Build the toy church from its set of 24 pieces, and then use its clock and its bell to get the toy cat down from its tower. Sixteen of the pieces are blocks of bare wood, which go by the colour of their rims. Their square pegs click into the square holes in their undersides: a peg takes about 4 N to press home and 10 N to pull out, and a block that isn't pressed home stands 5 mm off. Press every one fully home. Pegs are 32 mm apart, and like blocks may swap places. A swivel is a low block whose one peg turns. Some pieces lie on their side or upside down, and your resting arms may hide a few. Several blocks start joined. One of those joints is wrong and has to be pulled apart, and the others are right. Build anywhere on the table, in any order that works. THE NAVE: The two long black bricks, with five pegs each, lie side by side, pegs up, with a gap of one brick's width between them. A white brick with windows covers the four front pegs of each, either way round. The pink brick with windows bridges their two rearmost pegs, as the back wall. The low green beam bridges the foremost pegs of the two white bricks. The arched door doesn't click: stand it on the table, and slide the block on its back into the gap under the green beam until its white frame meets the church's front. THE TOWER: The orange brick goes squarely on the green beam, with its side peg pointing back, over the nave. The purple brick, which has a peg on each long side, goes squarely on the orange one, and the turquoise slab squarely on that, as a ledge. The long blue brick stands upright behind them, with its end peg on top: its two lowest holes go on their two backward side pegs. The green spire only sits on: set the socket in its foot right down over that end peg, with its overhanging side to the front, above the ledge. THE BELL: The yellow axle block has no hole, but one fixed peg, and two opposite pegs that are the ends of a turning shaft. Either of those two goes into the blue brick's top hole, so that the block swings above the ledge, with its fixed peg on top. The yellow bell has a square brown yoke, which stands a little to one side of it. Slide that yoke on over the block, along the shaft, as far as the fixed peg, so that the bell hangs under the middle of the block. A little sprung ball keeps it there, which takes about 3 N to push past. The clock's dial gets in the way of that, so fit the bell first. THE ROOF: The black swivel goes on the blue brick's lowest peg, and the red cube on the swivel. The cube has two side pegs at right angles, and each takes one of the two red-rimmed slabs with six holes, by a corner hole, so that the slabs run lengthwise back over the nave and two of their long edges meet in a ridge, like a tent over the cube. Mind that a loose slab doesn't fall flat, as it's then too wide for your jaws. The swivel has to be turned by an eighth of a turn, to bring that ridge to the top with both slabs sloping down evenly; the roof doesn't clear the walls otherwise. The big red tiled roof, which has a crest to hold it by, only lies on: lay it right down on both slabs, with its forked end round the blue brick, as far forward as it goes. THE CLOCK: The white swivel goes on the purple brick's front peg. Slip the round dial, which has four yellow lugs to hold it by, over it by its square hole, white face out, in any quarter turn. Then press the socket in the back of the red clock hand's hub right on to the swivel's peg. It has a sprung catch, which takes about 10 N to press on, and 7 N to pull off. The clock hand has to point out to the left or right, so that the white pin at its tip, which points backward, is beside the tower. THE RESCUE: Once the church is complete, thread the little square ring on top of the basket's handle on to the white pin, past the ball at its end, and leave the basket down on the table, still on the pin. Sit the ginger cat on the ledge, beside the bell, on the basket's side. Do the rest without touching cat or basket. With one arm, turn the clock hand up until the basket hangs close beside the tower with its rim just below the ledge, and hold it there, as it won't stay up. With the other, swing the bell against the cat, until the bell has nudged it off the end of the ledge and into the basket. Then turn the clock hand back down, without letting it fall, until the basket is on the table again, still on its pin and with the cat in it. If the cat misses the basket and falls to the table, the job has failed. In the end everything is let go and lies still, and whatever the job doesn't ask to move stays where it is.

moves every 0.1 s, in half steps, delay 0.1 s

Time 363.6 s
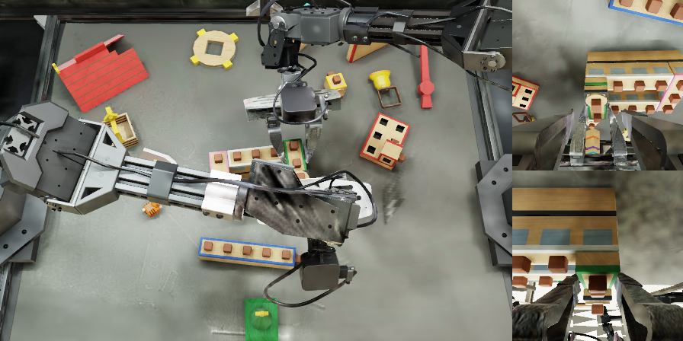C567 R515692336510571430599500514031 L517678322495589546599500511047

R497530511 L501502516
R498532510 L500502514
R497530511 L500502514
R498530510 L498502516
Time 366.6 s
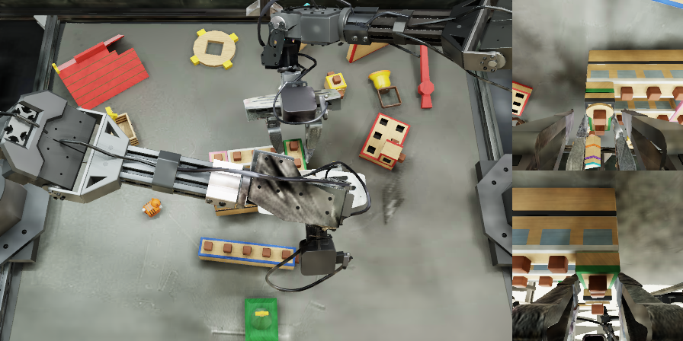C567 R515692336510571430599500514031 L517686328495589546599499512047

R497532511 L496518507
R497530511 L496516507
R497530511 L497508503
R497532511 L497506503
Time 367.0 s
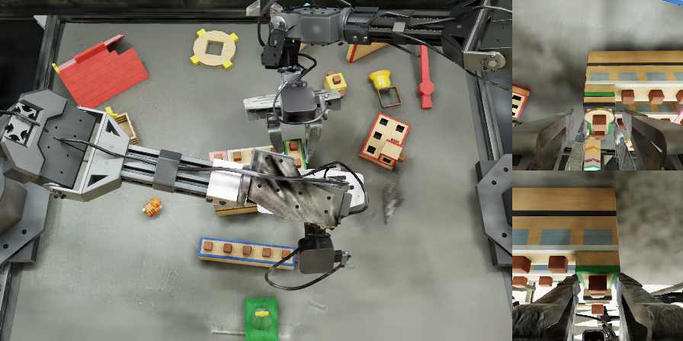C567 R515692336510571430599500514031 L517688329495589546599499512047

R497532511 L496508501
R497530511 L496506499
R496532510 L496506499
R497532511 L497506500
R497532511
R497532511
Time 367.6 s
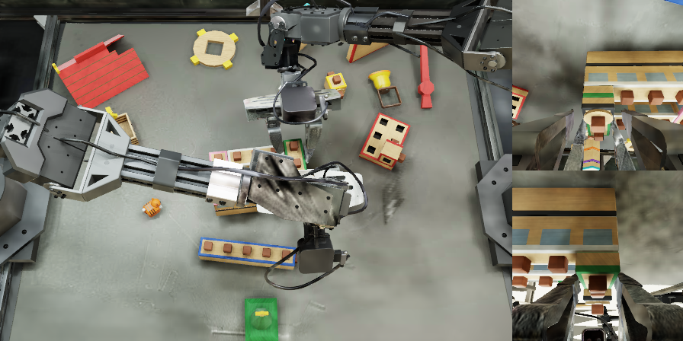C567 R515692336510571430599500514031 L516688329495589546599499512047

R497530511
R497532511
R498530510
R497530511
R498532510
R498530510
R497530511
R497530511
R497532511
R497530511 L500500500499500501460
R498532510 L500500500499500501460
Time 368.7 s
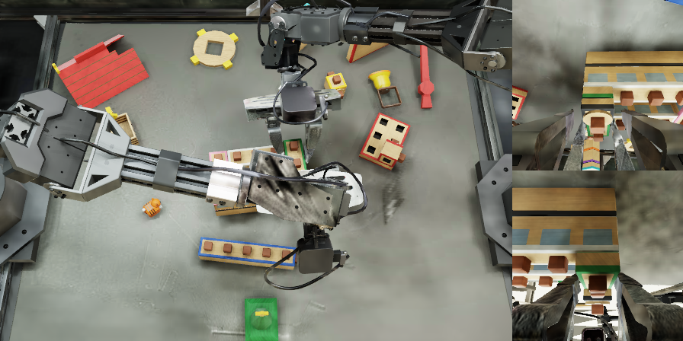C567 R515692336510571430599500514031 L516689329495589546599499512041

R497532511 L500500500499500501467
R497530511 L501500499500500500471
R497530511 L501500501500498500471
R498530510 L501500501500500500471
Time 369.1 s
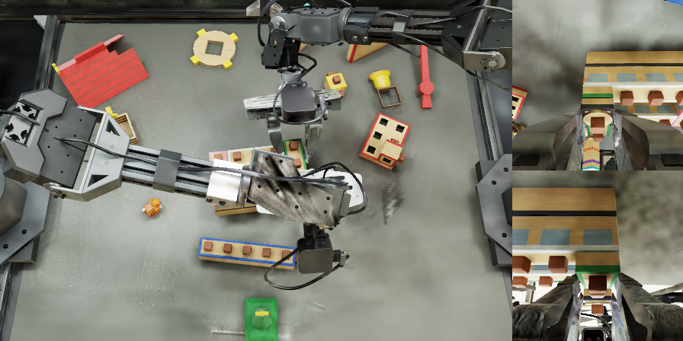C567 R515692336510571430599500514031 L516689329495589546599499512030

R497532511
R497530511
R497530511
R497532511
R497532511
R498532510
R500532511
R497530511
R496532510
R497532511
R497530511
R498532510
R498530510
R497530511
R498530510
R498532510
R498532510 L500496500
R497532511 L500492500
R498532510 L501488501
R497530511 L503484500500500497490
R498530510 L501482501
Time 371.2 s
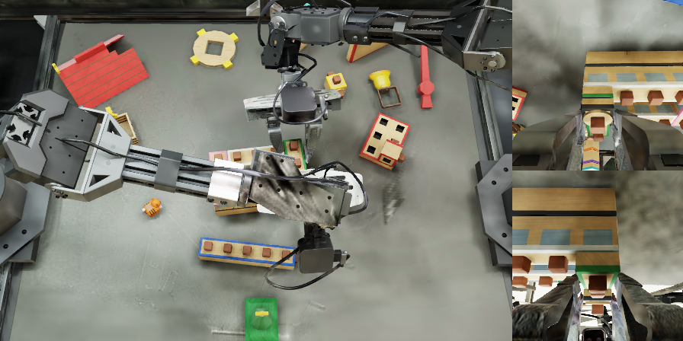C567 R515692336510571430599500514031 L516689329494589546599500512030

R497530511 L504476501
R497530511 L504474501500500494490
R497532511 L504470501501500493490
R498532510 L504468501501500493490
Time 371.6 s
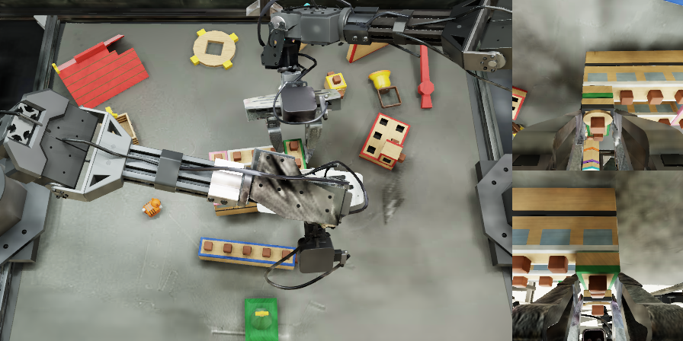C567 R515692336510571430599500514031 L516688329494589545599500512030

R497532511 L506462503501498493490
R498530510 L504460504501498493490
R497530511 L503458503
R497530511 L503464500499500496490
R496532510 L500466500
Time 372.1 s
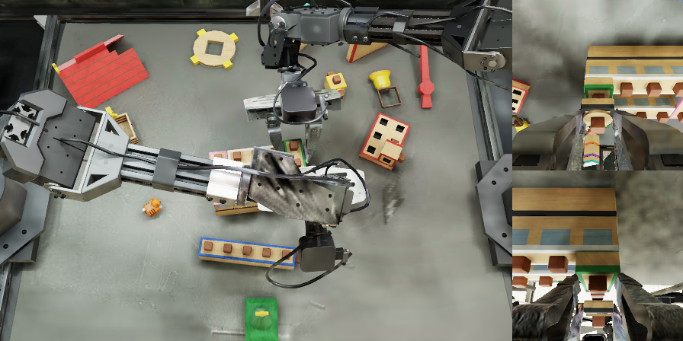C567 R515692336510571430599500514031 L517685329495588547599499513030

R497530511 L497476500
R498532510 L499482499
R498530510 L500484497
R497530511 L499486499
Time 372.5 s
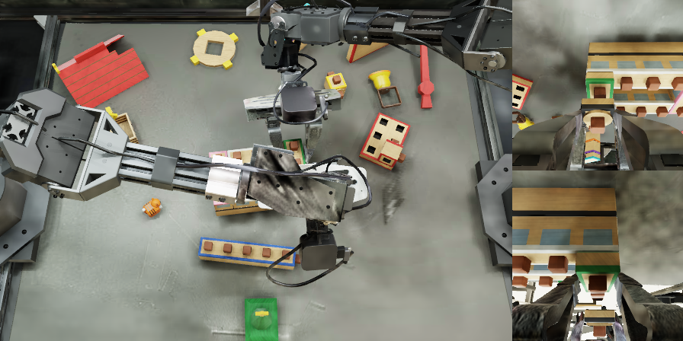C567 R515692336510571430599500514031 L517683329495588547599499513030

R497530511 L499486499
R498532510 L499486499
R497532511 L499492499
R497530511 L499494499
R498530510
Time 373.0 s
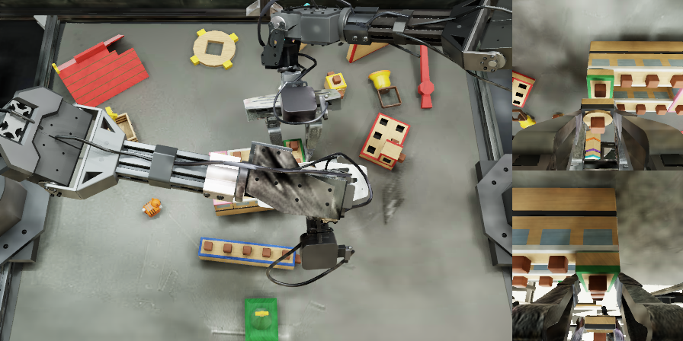C567 R515692336510571430599500514031 L517682329496589546599498513030

R498532510
R498530510
R497530511
R497530511
R499522507 L500490494
R500514503501500499490 L502478490
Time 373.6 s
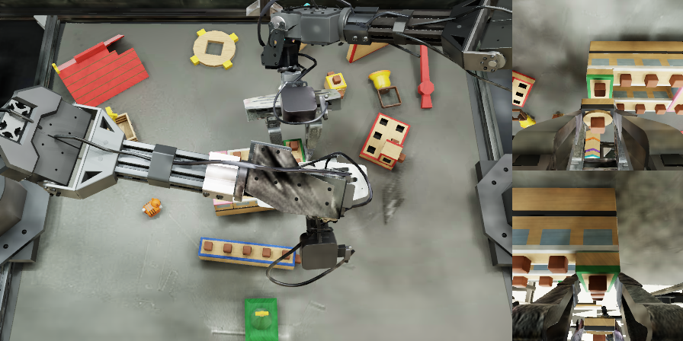C567 R515692336510571430599500514031 L517681329496589546599498513030

R500506500 L502470484
R499502499500500500490 L503476486
R499504499 L503478480
R499504499 L503478477
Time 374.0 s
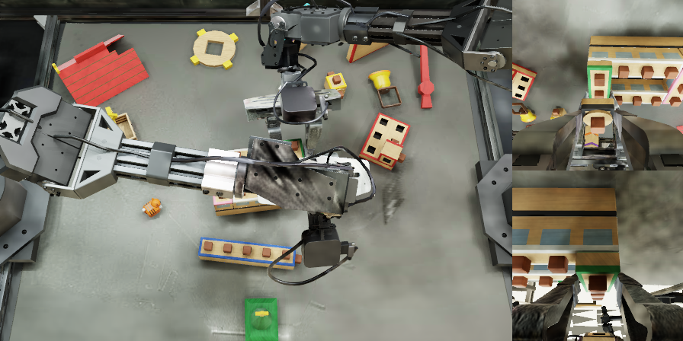C567 R515692336510571430599500514031 L517676329496589546599498514030

R499506501 L502478473
R499506499 L503478475
R499506499 L503488480
L503496480
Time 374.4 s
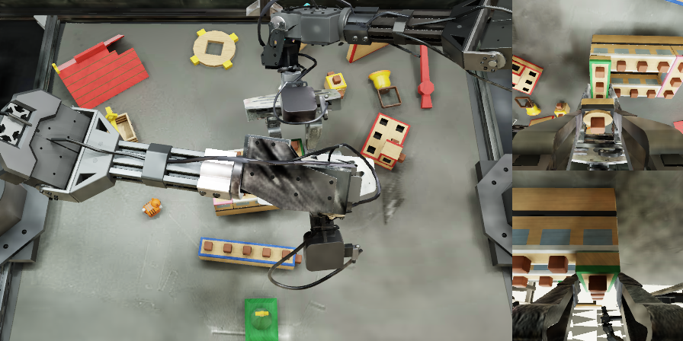C567 R515692336510571430599500514031 L517670326497589545599496514030

R499504499 L503496477501504504490
R499504499 L505490473501506504490
R500504500 L505492470500506506490
R500504500 L503496475501506504490
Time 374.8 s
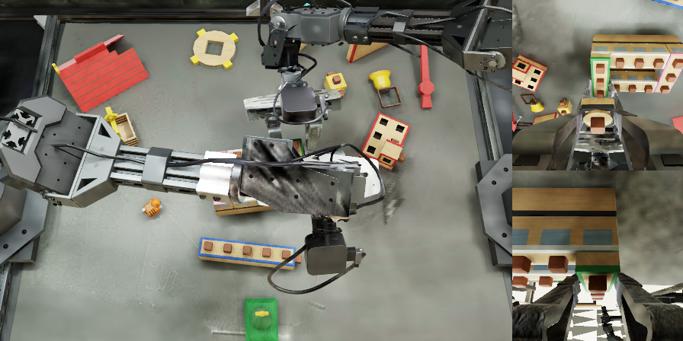C567 R515692336510571430599500514031 L517665323497589545599497513030

R499504501500500500517 L503504475500518506490
R499504499500500500517 L503510469499532507490
R497498508500500500515 L498512463496540507490
R488486517 L492510463493542504490
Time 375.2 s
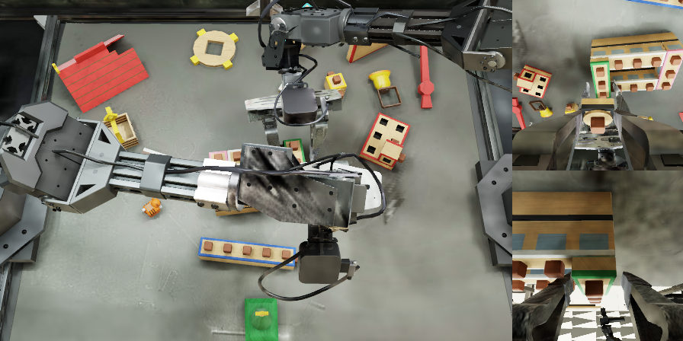C567 R516693336511571431599499514046 L518664320500589545600500500030

R487484518 L492510472494530503490
R486478525 L489512474497526503490
R487474527501504504500 L486516474496526504490
R487472530 L483516472496530504490
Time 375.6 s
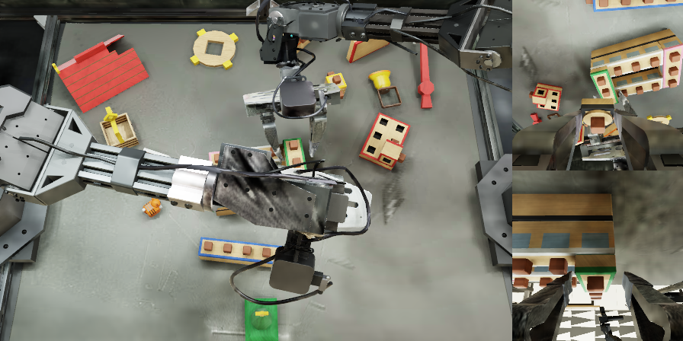C567 R515691339511571431599499515047 L516665317507591541598501481030

R487474521 L488514476497522503490
R488472522 L486516477497520503490
R488470520 L483518477497520503490
R488468520 L479518476497524503490
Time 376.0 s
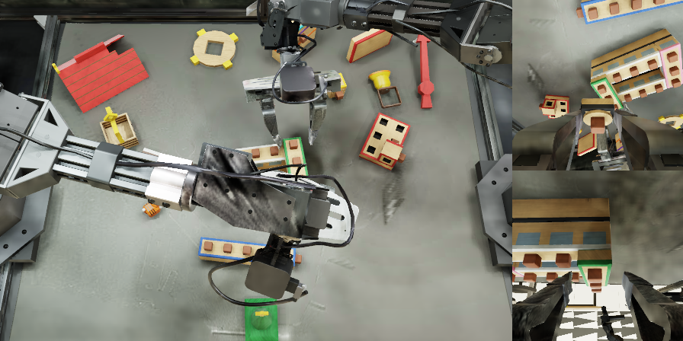C567 R514688343510572431599500514047 L514666314511592538595501468030

R487468524 L478520474496524504490
R488476517 L486516480497516503490
R488474517500500503507 L485518481497514503490
R490472518501500501507 L479522481497518503490
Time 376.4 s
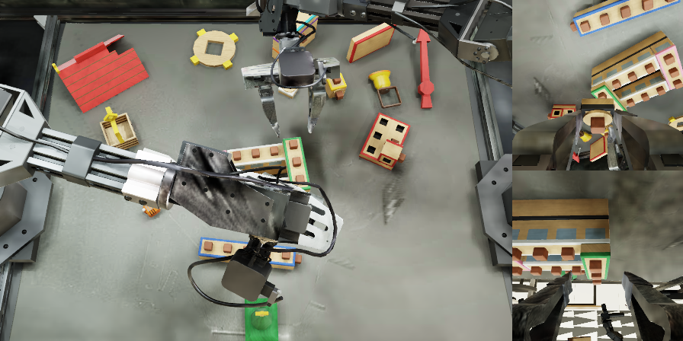C567 R514685347510572431599499514049 L511667312515593534591501458030

R488470522 L475524477497522503490
R490466527 L475524477497522503490
R488472522501502501500 L479524479499518504490
R490480524509502497500 L476526481499520504490
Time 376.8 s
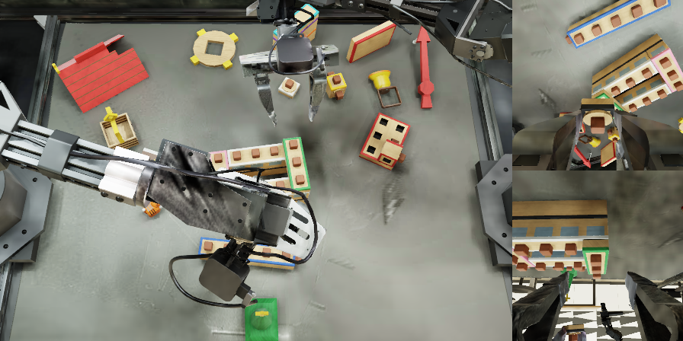C567 R513681350510572432599499514053 L508668309519593531585500448030

R490484527514504495500 L472530483496524504490
R493486530517504492500 L471530478496528504490
R493488524516502493500 L473528481496522504490
R493484524517502492500 L475530483499522504490
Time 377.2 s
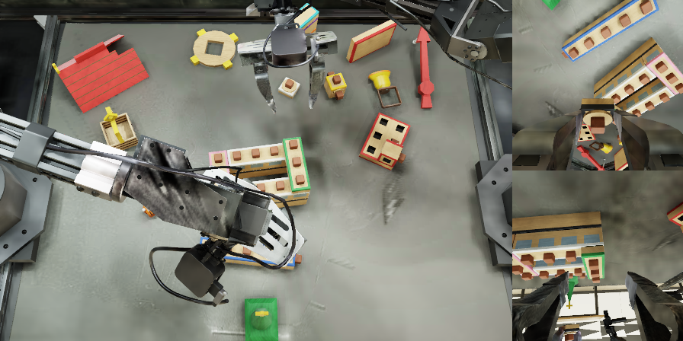C567 R513680356513577438599492511053 L504670308522594526577499436030

R491486525520504492500 L473532484499526504490
R491484528521504490500 L470532484497530503490
R490486515517502495500 L476530487499520504490
R491484514517504495500 L479532490499520504490
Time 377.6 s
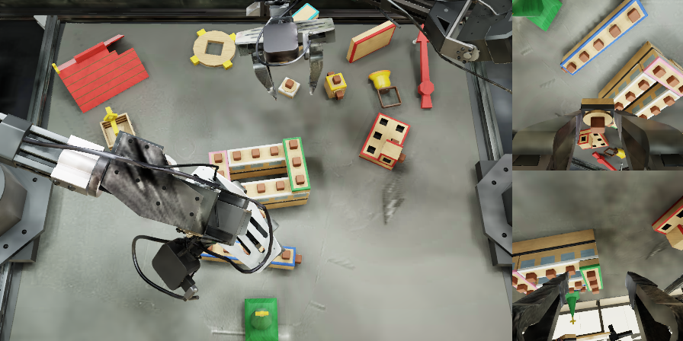C567 R514679362517583447598484506053 L500672306526594521567498426030

R490482518520504495500 L479532490497524506490
R490482524523506492500 L477534491497528506490
R489484514516504496500 L482530496499518504490
R489482514517504497500 L482532498499518504490
